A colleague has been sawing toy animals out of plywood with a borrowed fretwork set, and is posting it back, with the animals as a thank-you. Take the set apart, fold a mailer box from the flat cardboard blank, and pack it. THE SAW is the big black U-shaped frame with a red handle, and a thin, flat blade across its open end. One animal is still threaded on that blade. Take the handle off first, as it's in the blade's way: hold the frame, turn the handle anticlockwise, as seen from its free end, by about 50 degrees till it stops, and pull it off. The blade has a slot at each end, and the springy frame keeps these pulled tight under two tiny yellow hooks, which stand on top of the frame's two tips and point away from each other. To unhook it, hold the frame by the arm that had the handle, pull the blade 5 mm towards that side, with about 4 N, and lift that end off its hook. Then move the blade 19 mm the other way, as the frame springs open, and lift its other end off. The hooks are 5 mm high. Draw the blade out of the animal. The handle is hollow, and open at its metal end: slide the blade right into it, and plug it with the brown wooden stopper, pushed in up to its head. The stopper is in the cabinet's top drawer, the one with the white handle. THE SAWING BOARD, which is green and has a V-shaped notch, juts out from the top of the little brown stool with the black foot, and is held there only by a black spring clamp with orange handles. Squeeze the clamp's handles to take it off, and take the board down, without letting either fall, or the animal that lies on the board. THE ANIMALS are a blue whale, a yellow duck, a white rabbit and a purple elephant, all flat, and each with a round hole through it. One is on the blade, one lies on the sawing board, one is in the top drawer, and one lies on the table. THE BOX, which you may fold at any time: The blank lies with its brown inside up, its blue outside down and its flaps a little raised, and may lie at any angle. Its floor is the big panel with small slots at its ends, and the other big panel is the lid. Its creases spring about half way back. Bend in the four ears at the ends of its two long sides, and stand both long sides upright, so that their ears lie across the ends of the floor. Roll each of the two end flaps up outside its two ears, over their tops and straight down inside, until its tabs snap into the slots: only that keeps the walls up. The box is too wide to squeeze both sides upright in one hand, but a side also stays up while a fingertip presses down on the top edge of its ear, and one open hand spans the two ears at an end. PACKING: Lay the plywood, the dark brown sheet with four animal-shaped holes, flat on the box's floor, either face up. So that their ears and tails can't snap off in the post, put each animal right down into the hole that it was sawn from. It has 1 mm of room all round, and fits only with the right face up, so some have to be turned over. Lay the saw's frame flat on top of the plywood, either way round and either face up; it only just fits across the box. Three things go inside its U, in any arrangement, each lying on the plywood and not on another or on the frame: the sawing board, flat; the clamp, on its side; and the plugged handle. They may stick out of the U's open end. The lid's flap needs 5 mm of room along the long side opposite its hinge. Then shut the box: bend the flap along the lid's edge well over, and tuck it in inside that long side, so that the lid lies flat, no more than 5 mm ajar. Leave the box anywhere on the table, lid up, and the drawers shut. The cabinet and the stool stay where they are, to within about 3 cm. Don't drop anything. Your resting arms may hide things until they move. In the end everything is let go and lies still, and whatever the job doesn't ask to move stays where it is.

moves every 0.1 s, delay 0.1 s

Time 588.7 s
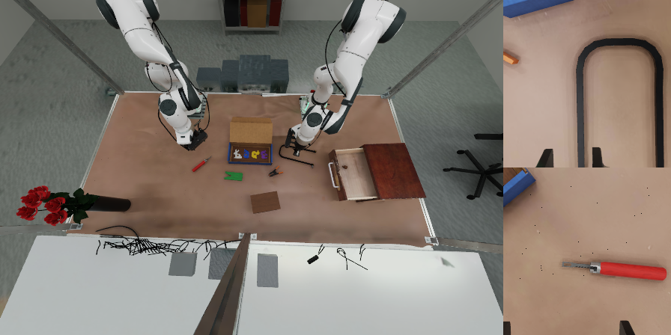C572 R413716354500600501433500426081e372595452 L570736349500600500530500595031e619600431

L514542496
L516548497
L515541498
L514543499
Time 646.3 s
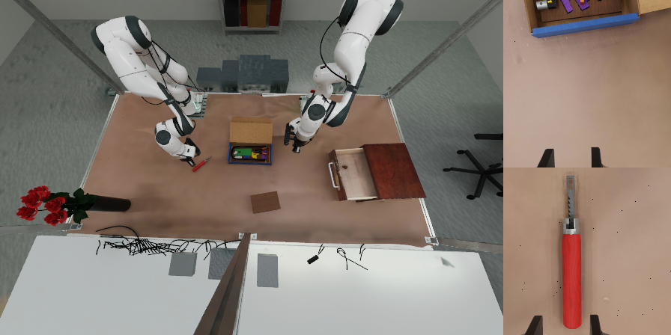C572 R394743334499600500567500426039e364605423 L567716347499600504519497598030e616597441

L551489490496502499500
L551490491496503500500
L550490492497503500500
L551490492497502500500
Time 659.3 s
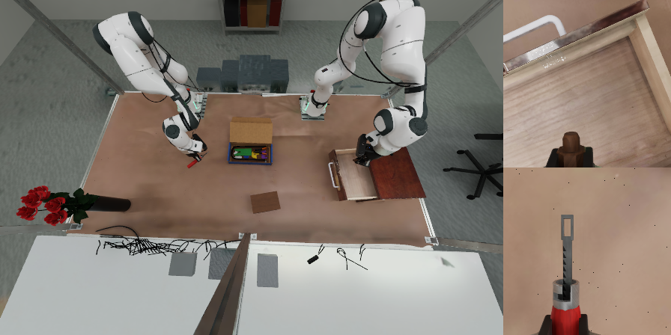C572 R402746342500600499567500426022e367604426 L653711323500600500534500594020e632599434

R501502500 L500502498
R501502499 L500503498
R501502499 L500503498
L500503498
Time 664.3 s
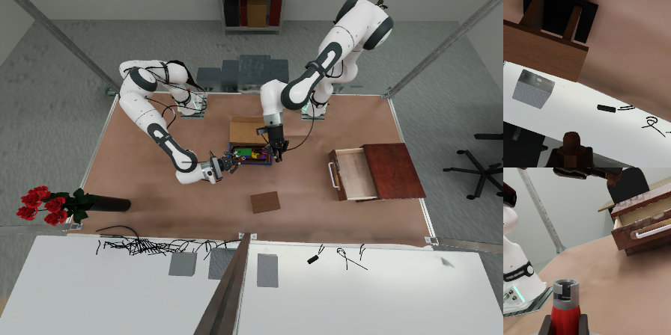C572 R486704326593510535527543414022e361641390 L528680313517563424590521537020e610602429

R510499496505503499490 L444491492490508496490
R507498496504502501490 L443491492490508496490
R506498498503502501490 L443491492489508496490
R506498499503501501490 L443490494489508496490
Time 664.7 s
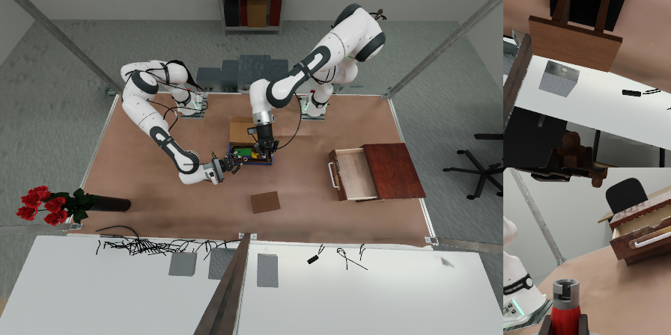C572 R488704325594508534527544414022e362643389 L515677312514555418594519529020e605606422

R505499500503501501490 L441493496489508496490
R503501500 L442496498490508496490
R501502500 L454499498491506496490
R500502500 L465510502493505497490
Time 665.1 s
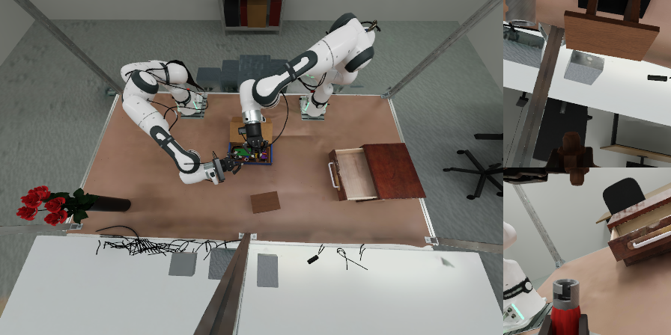C572 R489703325594508533525546415022e362643389 L501675312511549413596517522020e600611416

L474516504495504498490
L479517506495503499490
L483515507495503500490
L484512507495502500490
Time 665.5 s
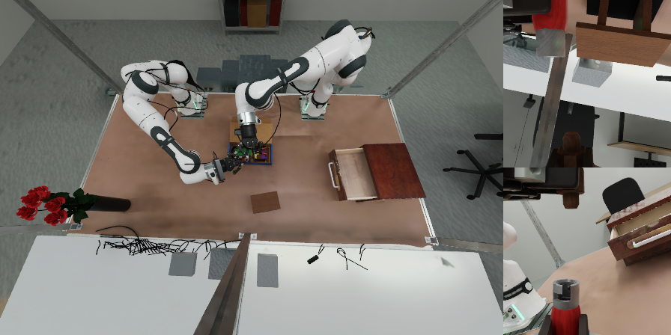C572 R489704325594508533525547415022e362643388 L496681313511548413597515520020e596615413

L486510507495502501490
L487507507495502501490
L487506506495502501490
L488506506495502501490
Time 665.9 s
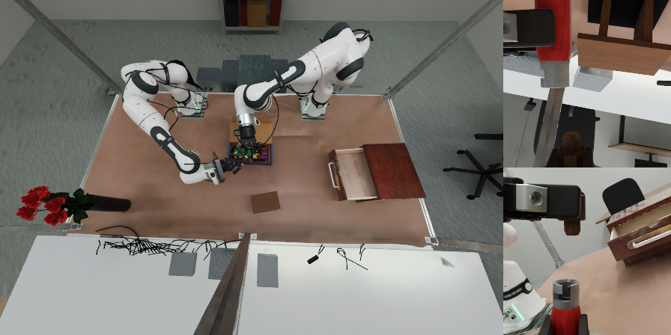C572 R489704325594508533525547415022e362643388 L495684314511548413597515520020e595616413

L489507507494502501490
L489507507494502501490
L490505506494502501490
L491503506495502501490
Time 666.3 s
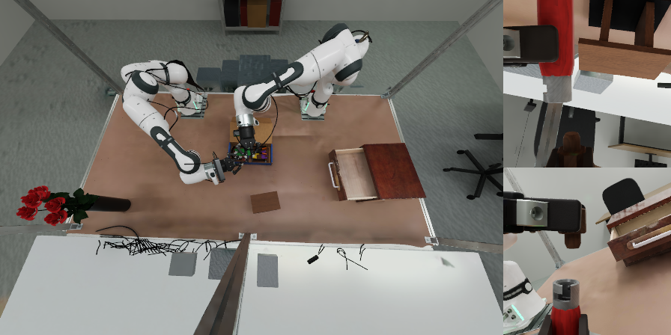C572 R489703325594508533525547415022e362643388 L494686315511548413597515520020e594617412

L491500505495502501490
L492498504495502501490
L492498504495502501490
L492498504495502501490
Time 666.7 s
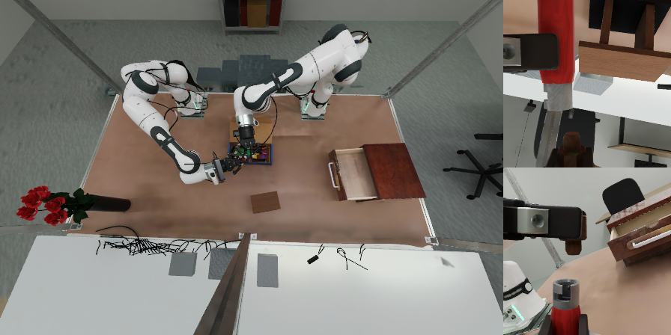C572 R489703325594508533525547415022e362643388 L494687315511548413597515520020e594617412

L493499505495502500490
L495500504497501500490
L499501503
hold
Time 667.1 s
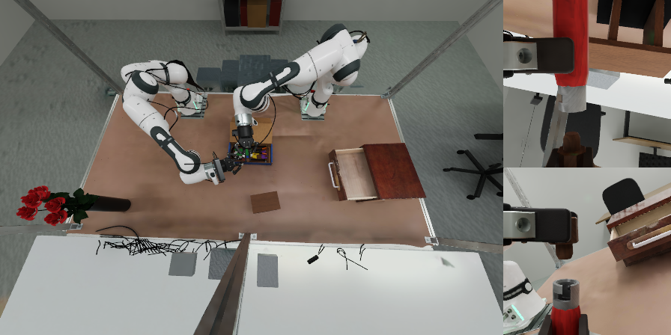C572 R489703325594508533525547415022e362643388 L491686316509544411597516518020e593617413

L503500499
L503499499
L502499500
hold
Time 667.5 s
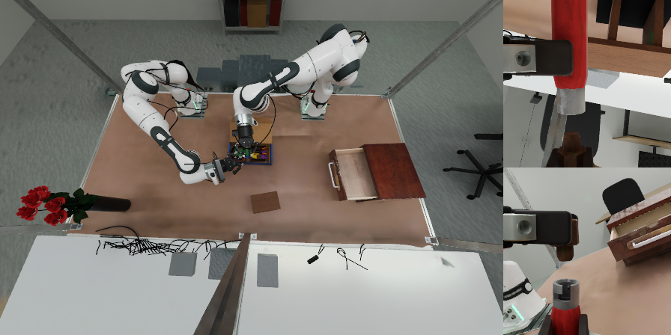C572 R489704325594508533526547415022e362643388 L492687316509544411597516518020e592617413

hold
L501501501
L500503502501501499490
L500505503
L499506503
L499506503502501499490
L498506503
L498505502
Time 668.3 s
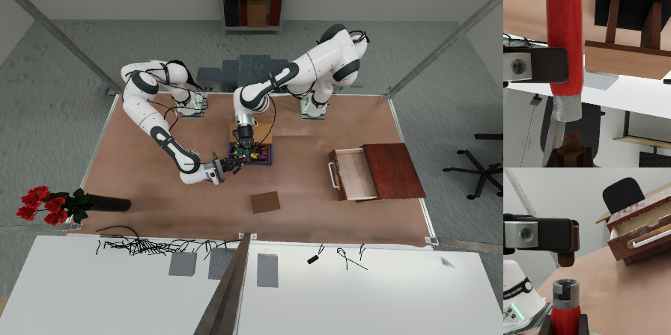C572 R489704325594508533526547415022e362643388 L492688317509545411597515518020e592617413

L497504502
L497504502
L497503501
L497503501
L497503501
L497503501
L497503501
L497503501
L498502501
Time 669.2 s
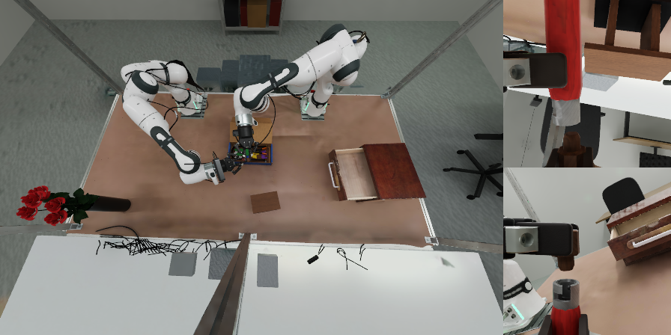C572 R489704325594508533526547415022e362643388 L492689317509545411597515518020e592617413

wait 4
L500500499
L499500499
L499501499
L499502499
L499503499
L498504500
L498505501
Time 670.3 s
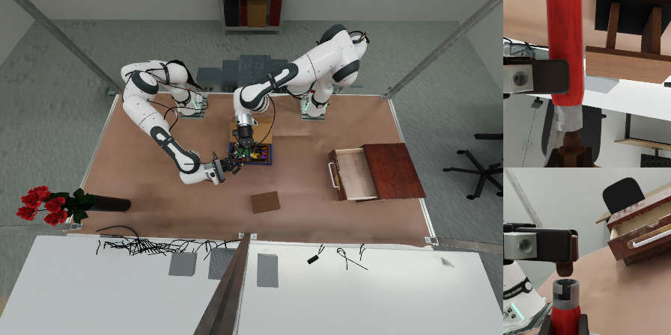C572 R489704325594508533526547415022e362643388 L491690317509545411597515517020e592618412

L498505501
L497505502
L497505502
L497505502
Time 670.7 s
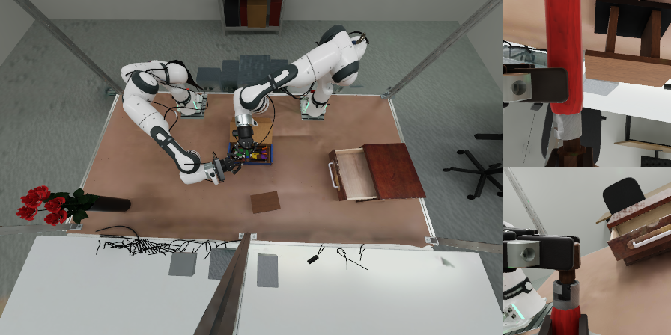C572 R489704325594508533526547415022e362643388 L491691318509546412597515517020e592618412

L497505502
L498505502
L498504501
L498504501
L498504501
L498504501
L499504501
L499503500
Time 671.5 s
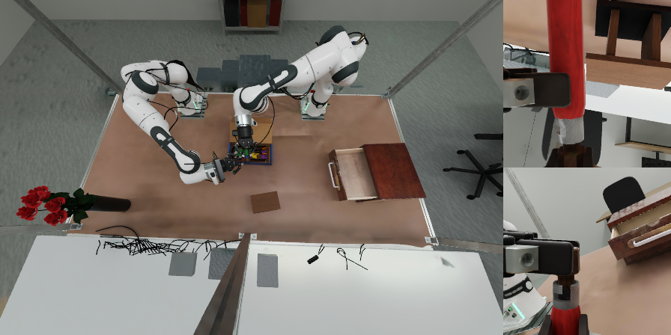C572 R489704325594508533526547415022e362643388 L491692318508547412597514517020e592619412

hold
L501498499
L502498499
L502498499
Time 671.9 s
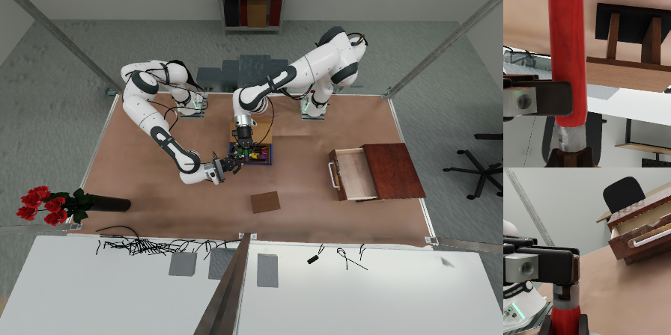C572 R489704325594508533526547415022e362643388 L490693319509547412598514517020e591619411

L502498498
L502498498
L502498499
L502498499
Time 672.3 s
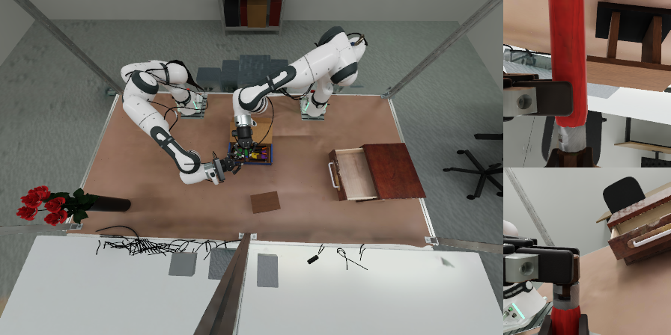C572 R489704325594508533526547415022e362643388 L490693319509546412597515517020e591619412

L502498499
L502498499
L502499499
L501499499
L501499500
L501499500
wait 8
R501499500 L501501501501501500490
R501498499 L500502501
R501496499 L500504502
R501495498500501499490 L499506503502501500490
R502494497 L499507504
R502492497 L499509504503501500490
R502491496500501498490 L498510505504501500490
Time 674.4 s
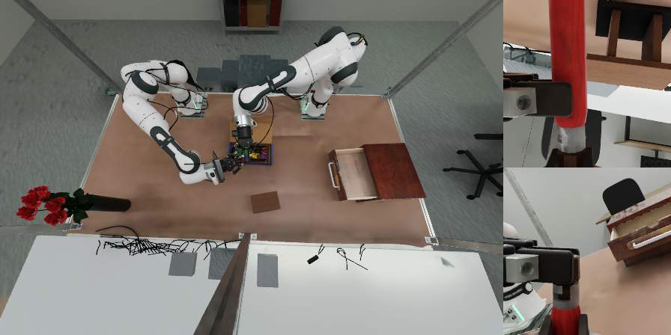C572 R489703325594508533526547415022e362643388 L490692318509546412597515517020e591619412

R502490496 L498512506504501500490
R503489495 L497514507505501501490
R503488495 L497515507505502501490
R503488495 L497515507505502501490
R503488495 L497515507505502501490
R502491496 L498512506504501500490
R501495498 L499508504503501500490
R500499500499500500490 L500505503502501500490
R499502501 L501501501501501500490
R499502501
R499502501
R499502501 L501501501501501500522
R499502501 L501501501501501500522
R499502501 L501501501501501500522
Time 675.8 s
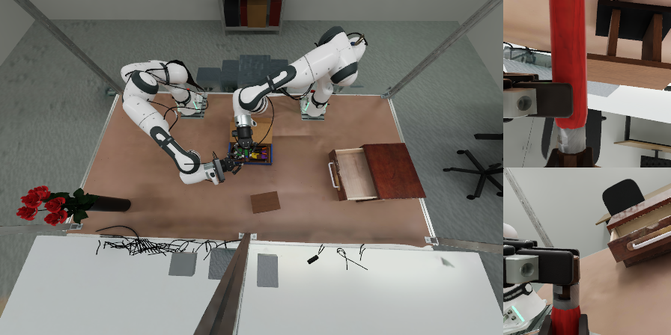C572 R489703325594508533525547415022e362643388 L490692318509546412597515518023e591619412

R500503502 L500501502501501500515
R500503502 L499499503
R500504502 L498498503
R500504502 L499497503
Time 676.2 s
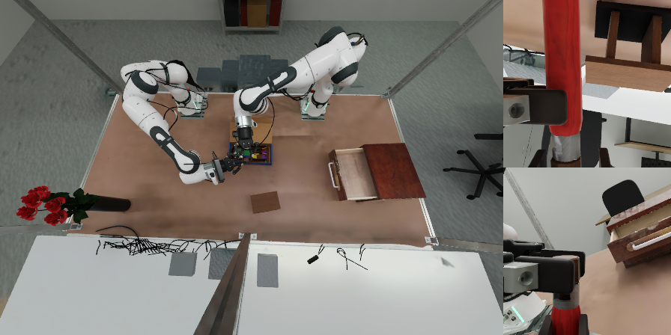C572 R489703325594507532526546415022e362643388 L491693318508546412597515517041e591619411

R500503502 L499497503
R500503501 L500498503
R500502501 L500499502
hold
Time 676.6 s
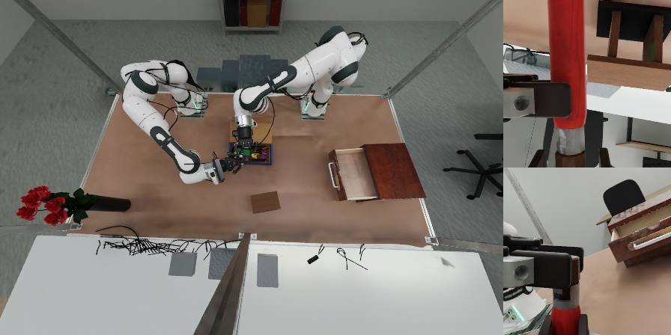C572 R489703325594507533526546415022e362643388 L490692318508546412598515516041e592619412

hold
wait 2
L503494496
L504486493
L505483488499499500500
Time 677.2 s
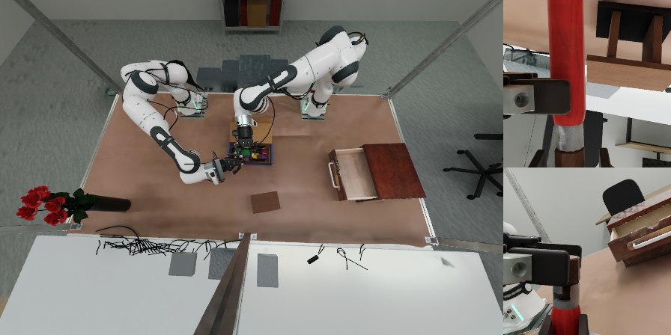C572 R489704325594508533526546415022e362643388 L491692318508546412597515517041e592618412

L505483483497499500500
L501488487498499500460
L498494490499500500460
L495497493499501500460
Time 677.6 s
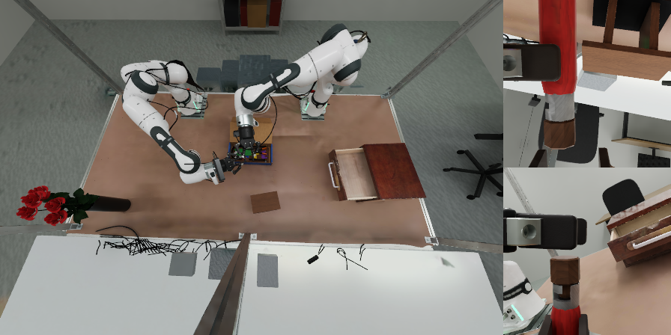C572 R489704325594508533526546415022e362643388 L494688316510545411597516518033e593617412

L494497494499501500474
L494497494499501500489
L494497494
L494498494
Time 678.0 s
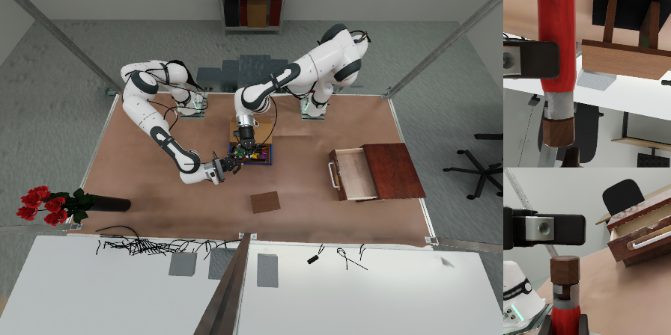C572 R489704325594508533526546415022e362643388 L493688315510545411597516519000e593617412

L495499495
L496500496
L496502497
L496502498
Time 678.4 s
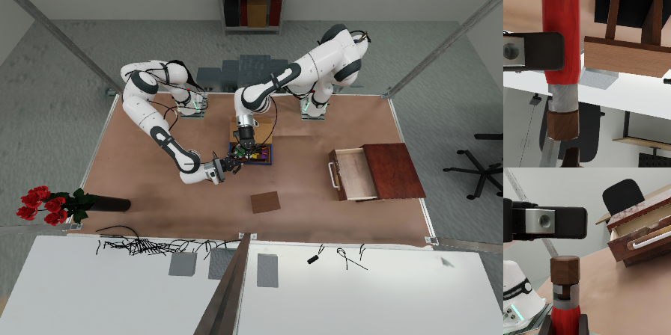C572 R489703325594508533526546415022e362643389 L493687314509545411597516518000e593617412

L496502499
L497502499
L498501499
hold
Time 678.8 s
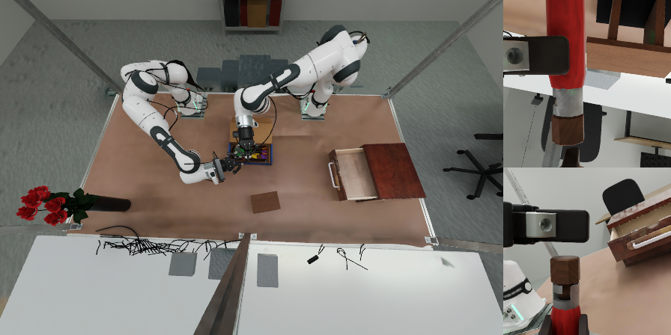C572 R489703325594508533526546415022e362643389 L492688314509545411597516517000e593618412

hold
L501502502
L500505504
L499508505
L499510506
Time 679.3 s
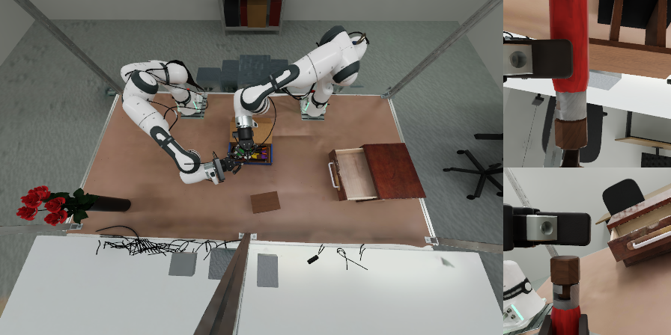C572 R489703325594508533526546415022e362643389 L491688314508545411597516517000e592618411

L500510506
L501510505
L502506504
L502505504
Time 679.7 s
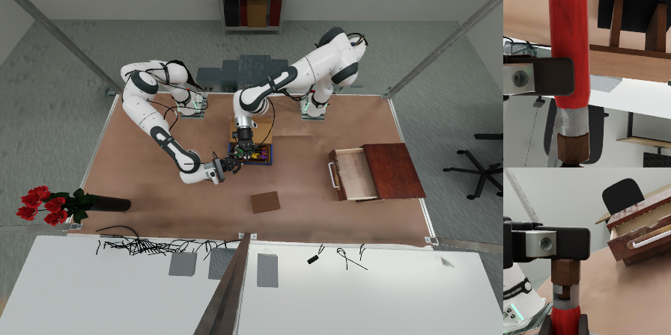C572 R489704326594508533525546415022e362643389 L491691315508545411598514516000e591619411

L503504504
R500498499 L503504504
R500498499 L504497501
R500498499 L506491497
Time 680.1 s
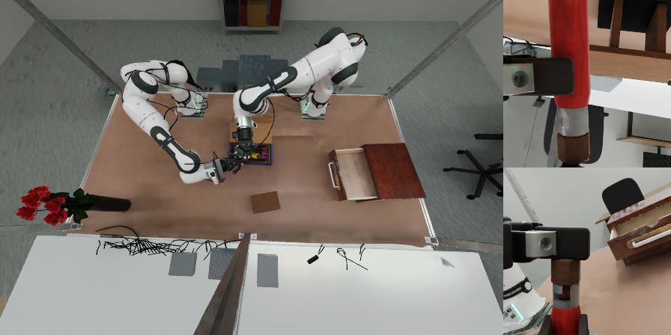C572 R489704326594508533525546415022e362643389 L491691315508544411598515517000e591619411

L507480498
L508472499
L509470500
L511470504
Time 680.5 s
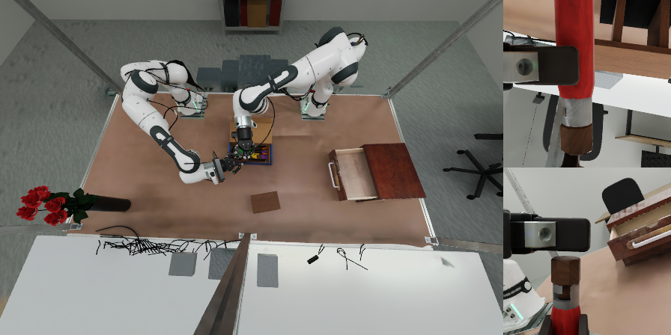C572 R489703325594508532525546415022e362643389 L490686314508543410597517517000e592619412

L511473506
L511478508503500498500
L511482509504500498500
L511485509504500498500
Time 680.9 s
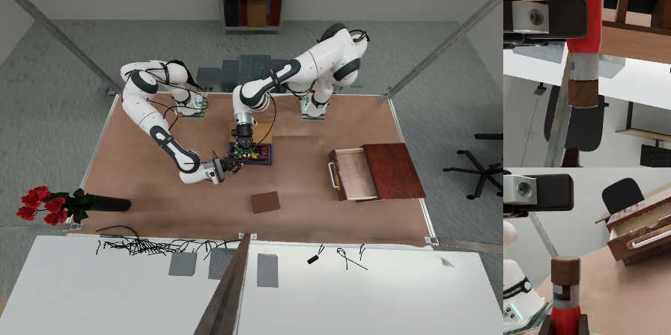C572 R489703325594508532525546415022e362643389 L491680314508541409597518517000e593617414

L511487508504500498500
L511487508504500498500
L511487508504500498500
L511489508504500499500
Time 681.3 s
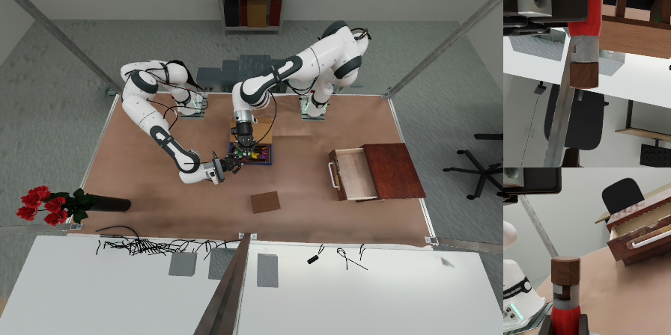C572 R489703325594508532525546415022e362643389 L491677314508542410597518517000e593616415

L511492507504500499500
L510494507503500498500
L510497507503500498500
L510497507504500498500
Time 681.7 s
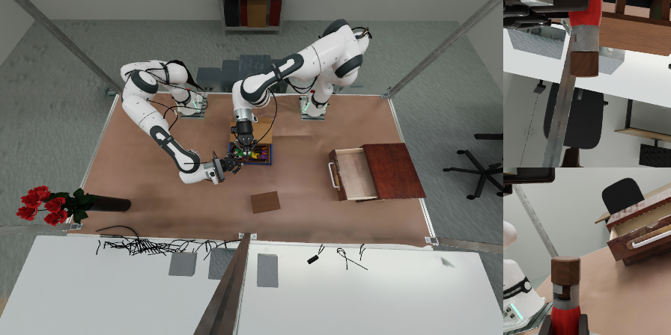C572 R489703325594508532525546415022e362643389 L491676315509542410597518517000e594615415

L510497507504500498500
L509497506503500498500
L507497504
L505499503
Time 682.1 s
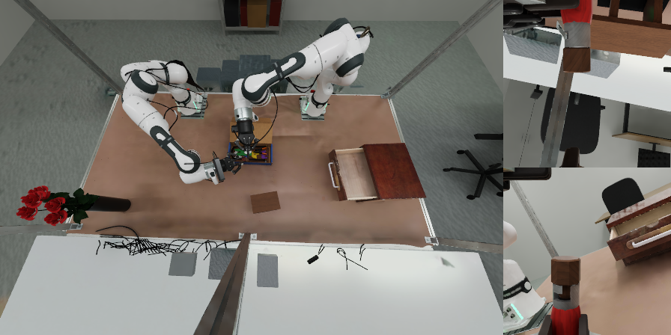C572 R489704325594508532525546415022e362643389 L493675315510544411597516518000e595614416

L502501502
L500502501
L499502500
L498501499
